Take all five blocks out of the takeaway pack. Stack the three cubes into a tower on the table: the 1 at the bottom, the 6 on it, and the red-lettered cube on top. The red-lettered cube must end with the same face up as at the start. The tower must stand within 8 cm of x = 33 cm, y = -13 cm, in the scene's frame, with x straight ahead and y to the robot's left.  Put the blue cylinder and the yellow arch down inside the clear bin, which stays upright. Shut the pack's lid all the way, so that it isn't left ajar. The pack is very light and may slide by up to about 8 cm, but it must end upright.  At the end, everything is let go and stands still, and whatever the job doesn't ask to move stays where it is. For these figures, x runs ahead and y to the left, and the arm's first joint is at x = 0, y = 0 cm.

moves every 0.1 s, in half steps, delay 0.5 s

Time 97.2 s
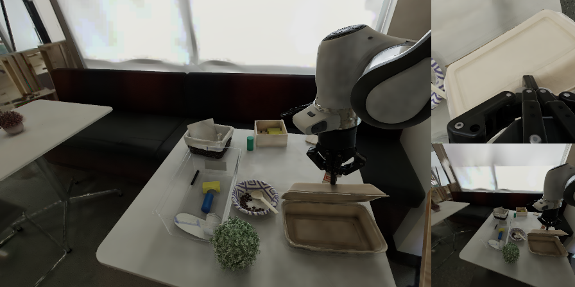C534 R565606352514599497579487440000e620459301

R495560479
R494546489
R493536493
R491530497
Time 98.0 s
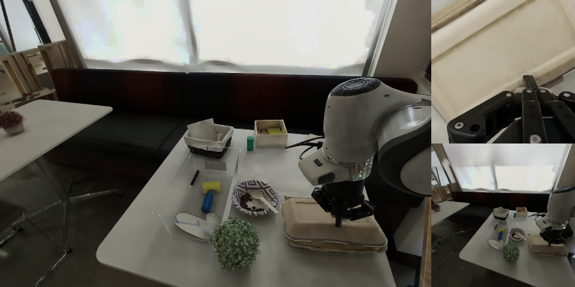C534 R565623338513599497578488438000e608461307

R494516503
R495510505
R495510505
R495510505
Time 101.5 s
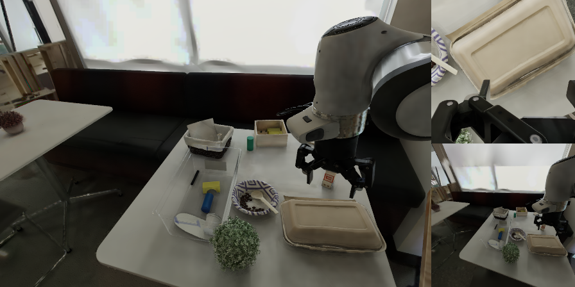C534 R557600344513599501576491436087e626459295

R501494496
hold
R504502499
R504504499
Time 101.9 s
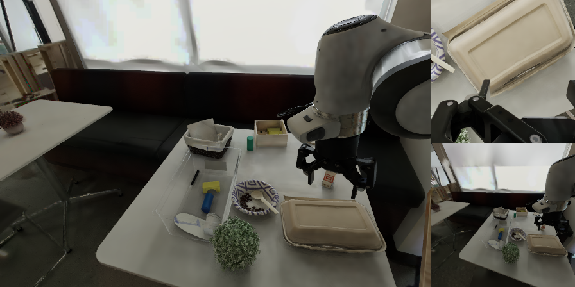C534 R558599343513599500577490436087e627459295

R504504499
R502504500
hold
hold
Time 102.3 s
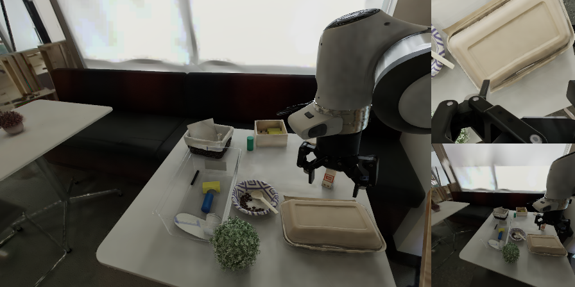C534 R557597342512599499577490437087e629459294

hold
hold
hold
hold
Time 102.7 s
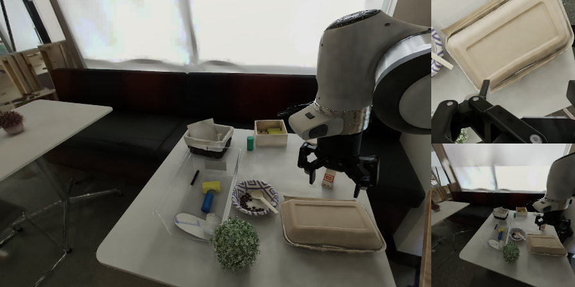C534 R558598342512599499577489437087e629459294

hold
hold
hold
hold
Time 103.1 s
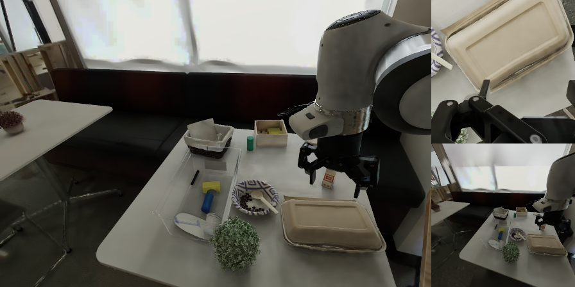C534 R558598342513599499577489437087e629459294

hold
hold
hold
hold
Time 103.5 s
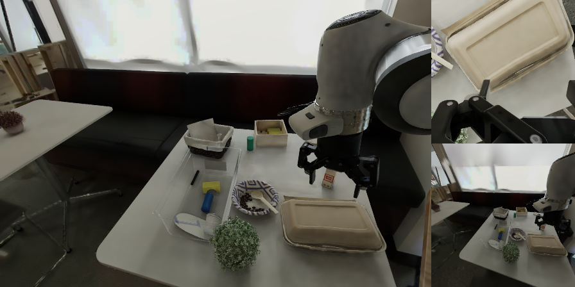C534 R558598342512599499577490437087e629459294

done
